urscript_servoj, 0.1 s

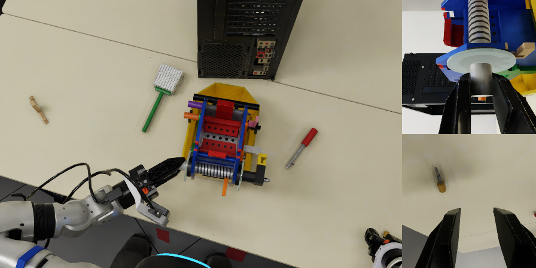R joints -9 -101 29 11 -72 -37 -10, 263 -342 70, 50 6 -86, 13 98 15, 32. L joints -38 86 -70 -44 22 18 31, 267 71 168, 74 -67 0, 0 0 -100, 18. Camera 81 -28 942, 31 10 -95, 30 -96 0
servoj([-0.1645, -1.7591, 0.5059, 0.1868, -1.2555, -0.6527, -0.1789]) # right
rq_move(155) # right
servoj([-0.6707, 1.5027, -1.2239, -0.7595, 0.3831, 0.3127, 0.5345]) # left
rq_move(199) # left

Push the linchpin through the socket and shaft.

servoj([-0.1275, -1.7866, 0.5264, 0.2042, -1.2916, -0.5950, -0.1527]) # right
rq_move(153) # right
rq_move(255) # left
